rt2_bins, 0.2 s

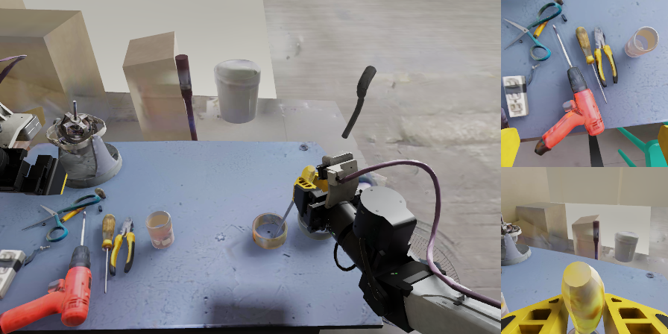R 355 -117 278, 88 48 -2, 48 -88 0, 22. L 275 351 308, 45 -2 -89, 0 -100 2, 94. Camera -118 -51 709, 76 6 -65, 8 -100 0

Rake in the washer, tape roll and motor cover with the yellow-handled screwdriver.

0 132 130 146 128 129 127 255 128 128 128 128 128 128 0
